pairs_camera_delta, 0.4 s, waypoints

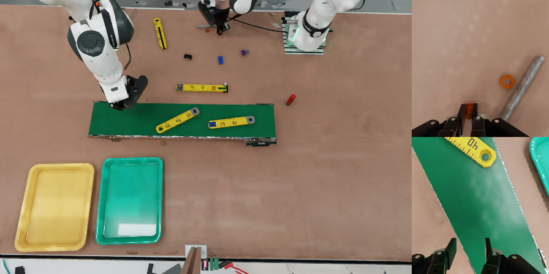R -301 -135 963, -1 31 95, -44 85 -29, 43. L 70 -532 1241, -1 32 95, -50 -82 28, 13. Camera 1036, 1 -32 -95

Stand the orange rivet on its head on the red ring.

R: position x=+0 y=+0 z=+0 | L: position x=-16 y=+139 z=-83 rotation rx=+0.4 ry=-0.3 rz=+0.1 grip=-13
